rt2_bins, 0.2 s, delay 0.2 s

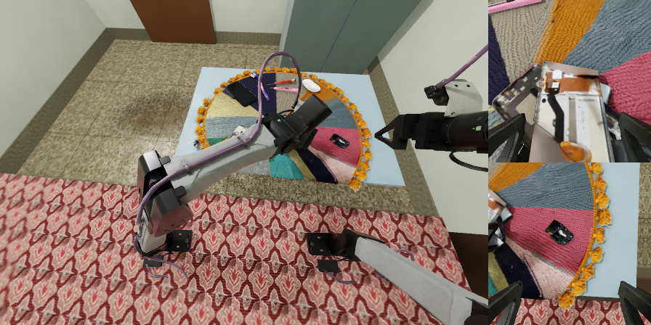R 273 -357 172, 47 -1 -88, -2 -100 -1, 88. L 383 -154 41, 63 -35 -70, -48 -88 1, 85. Camera 88 7 459, 36 3 -93, 2 -100 -2

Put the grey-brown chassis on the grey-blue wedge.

0 128 128 128 128 128 128 0 128 129 127 129 128 128 42
